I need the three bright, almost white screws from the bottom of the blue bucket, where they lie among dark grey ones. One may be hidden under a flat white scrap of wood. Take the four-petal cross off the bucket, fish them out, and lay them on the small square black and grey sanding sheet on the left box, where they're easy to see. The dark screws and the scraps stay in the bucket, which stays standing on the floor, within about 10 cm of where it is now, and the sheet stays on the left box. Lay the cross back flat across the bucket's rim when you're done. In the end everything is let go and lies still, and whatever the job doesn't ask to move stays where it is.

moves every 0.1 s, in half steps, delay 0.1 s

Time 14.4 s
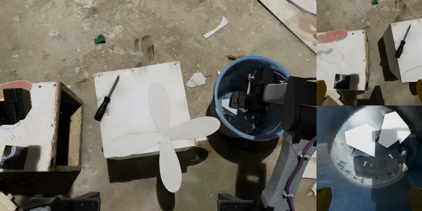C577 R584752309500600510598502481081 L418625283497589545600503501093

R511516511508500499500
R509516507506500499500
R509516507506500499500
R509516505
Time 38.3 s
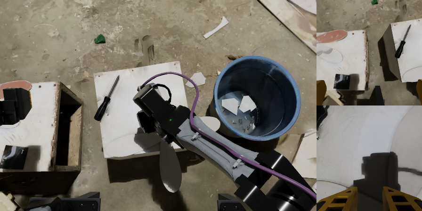C577 R493695287468592523592525531023 L418625283497589545600503501093

R710488531471590486500
R708488527471594488500
R707488523471596488500
R705488519473598491500
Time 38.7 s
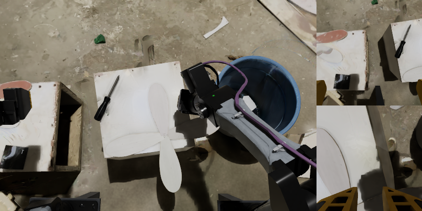C577 R524695298483596522596522482023 L418625283497589545600503501093

R699482522475598493500
R694482529477598493500
R692494531476596495500
R683538516473590489500
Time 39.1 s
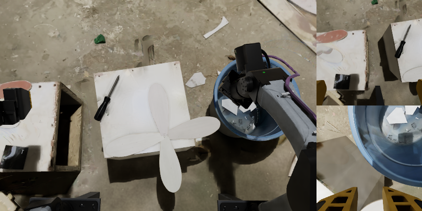C577 R555693308494598519574517435023 L418625283497589545600503501093

R675570503472584484500
R636616488475564475500
R607646483482550468500
R573666481489530458500
